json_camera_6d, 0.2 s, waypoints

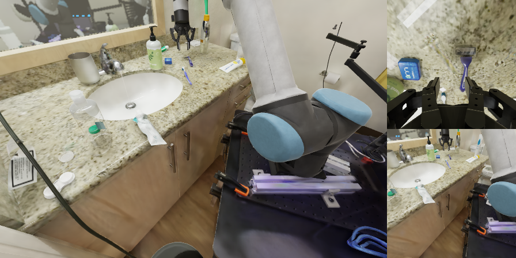R -54 -444 835, 5 92 38, 97 -13 18, 40. Camera 358, 4 -70 -71
{"arm": {"position": [-0.054, -0.444, 0.835], "rotation": [-0.217, -0.362, 0.907, 0.975, -0.128, 0.182], "gripper": 0.040}}

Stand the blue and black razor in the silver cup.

{"arm": {"position": [-0.027, -0.445, 0.847], "rotation": [-0.223, -0.334, 0.916, 0.973, -0.135, 0.188], "gripper": 0.040}}
